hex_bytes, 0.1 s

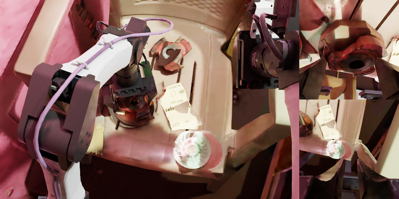R 193 526 257, -3 88 48, 100 2 3, 24. L -51 765 295, -1 100 -2, 98 1 21, 87. Camera 801, 0 93 37, 100 0 0

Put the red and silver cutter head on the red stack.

7A97C18168067FF7F9BCC80D8047B27FA80A800003
